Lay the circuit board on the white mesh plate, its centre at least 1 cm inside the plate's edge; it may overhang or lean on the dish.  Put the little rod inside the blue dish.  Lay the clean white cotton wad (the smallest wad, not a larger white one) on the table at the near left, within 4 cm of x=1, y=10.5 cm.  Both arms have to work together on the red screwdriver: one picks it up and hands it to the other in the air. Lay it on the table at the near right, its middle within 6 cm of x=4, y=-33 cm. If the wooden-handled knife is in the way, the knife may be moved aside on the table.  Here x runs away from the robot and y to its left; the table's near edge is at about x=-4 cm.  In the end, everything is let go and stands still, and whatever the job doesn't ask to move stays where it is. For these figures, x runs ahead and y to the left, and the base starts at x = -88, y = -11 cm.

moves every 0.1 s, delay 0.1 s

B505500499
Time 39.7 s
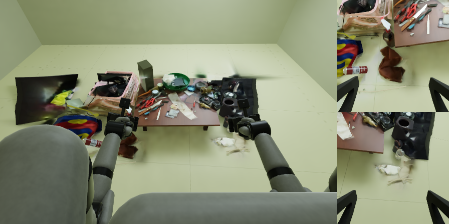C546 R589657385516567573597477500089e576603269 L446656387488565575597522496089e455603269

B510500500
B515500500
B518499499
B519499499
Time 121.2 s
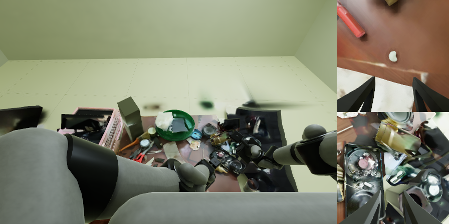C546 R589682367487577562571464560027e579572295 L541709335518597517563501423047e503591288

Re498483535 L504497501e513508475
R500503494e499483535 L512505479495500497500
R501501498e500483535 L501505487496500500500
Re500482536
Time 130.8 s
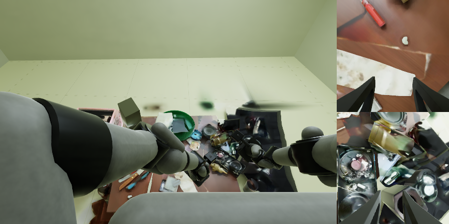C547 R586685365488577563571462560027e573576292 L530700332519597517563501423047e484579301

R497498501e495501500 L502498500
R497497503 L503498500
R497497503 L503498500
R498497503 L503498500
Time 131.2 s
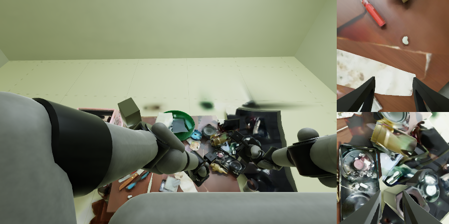C547 R585686364487577563571463560027e572577292 L530700332519597517563502422047e484579301

R498497503 L503498500
R497497503 L503498500
R497497503 L503498500
R497497502 L503497500
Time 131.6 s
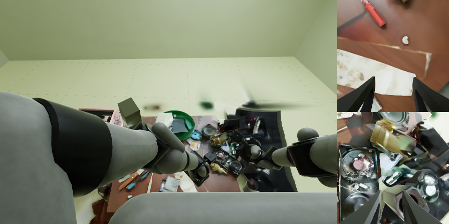C547 R585685364487577563571463560027e572577292 L530700331519597517563502422047e484579301

R498498502 L503497500
R498497502 L504498500
R497499500 L503498500
R497499500 L503498501
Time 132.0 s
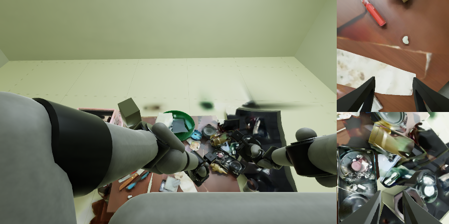C547 R585685365487577563571462560027e571577292 L530700332519597517563502422047e484579301

R498499501 L504498500
R499499501 L504498500
R498499500 L500499502501499500500e501499500
R497498500 L488502507501497504500e502500499
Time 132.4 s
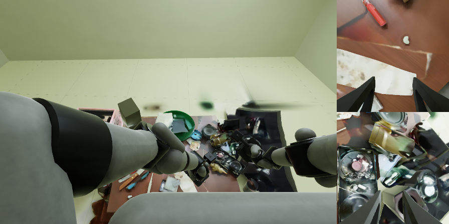C547 R585685365488577563571462560027e571577292 L530700332518597518563502423047e484579301

R498498501 L471505515501494508500e502502498
R499498501 L454506520500490513500e502503497
R500498501 L444504524501487515500e502504497
R500498502 L436500526501484517500e503505496
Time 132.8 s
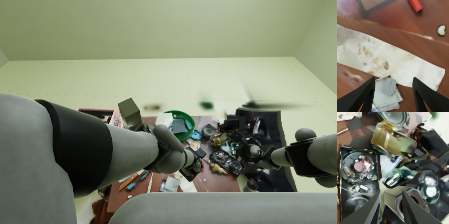C547 R584686364487577563571463560027e571577292 L515701339503598520571513430047e485580300

R499497502 L434493527501482517500e504506496
R499498501 L435485528502481517500e504506495
R498498501 L444477528503481515500e505506495
R499497502 L452472525503480512500e504507494
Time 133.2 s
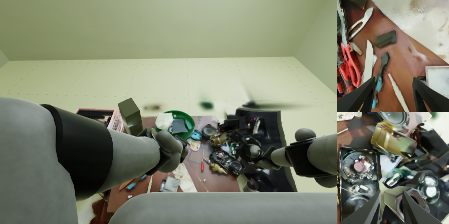C547 R585686364487577563571463560027e571577292 L486697352473594520581534451047e486583298

R499497502 L459468521503480509500e504508493
R499498501 L467465518503481507500e504508493
R499498501 L478463514503482504500e504507493
R497499500 L493461514503484501500e503507493
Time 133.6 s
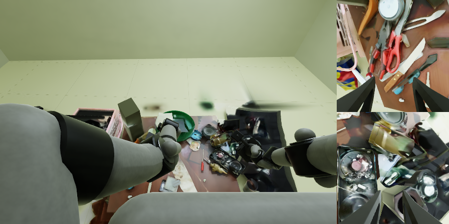C547 R585685365488577563571462560027e571577292 L470683361456588515586547478047e488586296

R496499501 L501462512503487497500e504507493
R499499502 L503465509503490496500e504507492
R504497504 L510473504502492495500e503505494
L511476500501495495500e503504495
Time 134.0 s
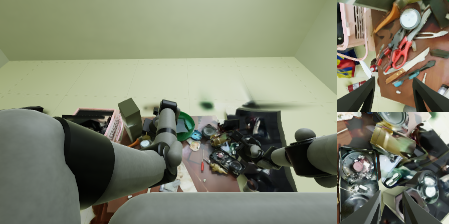C547 R586685365488577563571462560027e571577292 L471666367457589512590544496047e490588293

R494500499 L510477501501497496500e503505494
R495500499 L509484500500498496500e502503497
R496499500 L506493498499498497500e501502498
R497500500 L501497498e501502498
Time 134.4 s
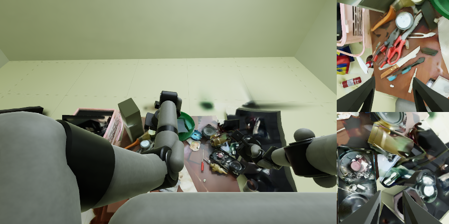C547 R586685365488576563571462560027e570578292 L475658368462592511592539500047e491589292

R497499500
R496499500e503499500
R497498501 L501501498
L501501498
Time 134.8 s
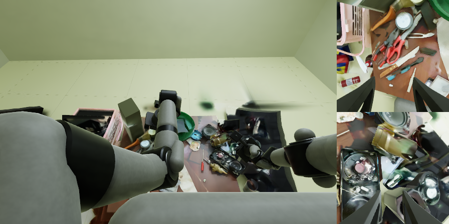C547 R584686365486577563570463561027e570578292 L475658368462592511592538501047e491589292

R504499500
R502499500
R502498500
hold
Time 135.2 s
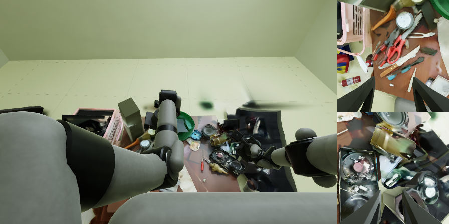C547 R585685365486576563571463560027e571578292 L475658368461592511592539501047e491589292

hold
R502499501
R501498501
hold
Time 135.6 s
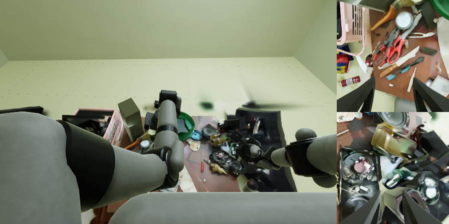C547 R584686365486576563571463560027e571578292 L475658368462592511592538501047e491589292

R498499500
R501498501
R501498502
R499500499500500501500e500500500
R493506492497500504500e503501498
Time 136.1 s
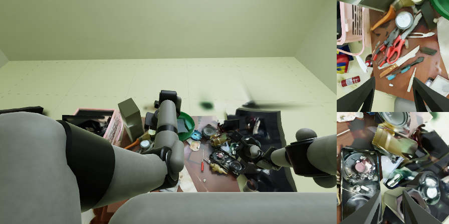C547 R584686364486577563570463561027e571578292 L475658368462592511592538501047e491589292

R482514483493499508500e506502497
R472521473490498513500e510504494
R466521471489498516500e513506492
R463516474489497517500e516506490
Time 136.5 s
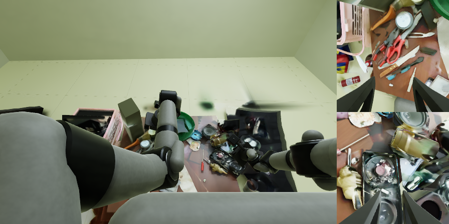C547 R575691359474579556574479564027e574579291 L475658368462592511592538501047e491589292

R461506481491496518500e519505489
R464495491494495519500e521504487
R472484500497494517500e522504486
R483475508500492514500e523502485
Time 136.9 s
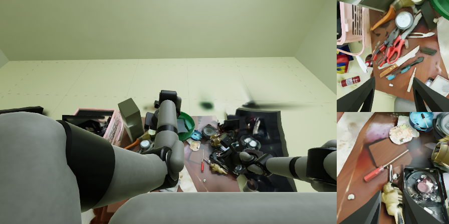C547 R559691355450574546572506569027e581581286 L475658368462592511592538501047e491589292

R494467516502491512500e523501484
R506461520504491508500e523500484
R516459519506491504500e522498484
R523459517506491501500e520497484
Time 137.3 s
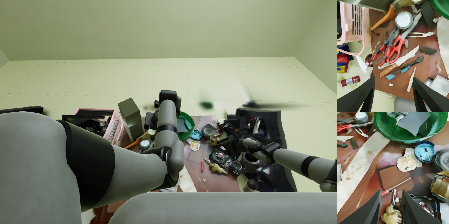C547 R557675363434562542561512578027e590581281 L475658368462592511592538501047e491589292

R528461514505491498500e518497485
R527465511505492496500e516496487
R524472507504494495500e512496489
R519480503503495496500e509497491
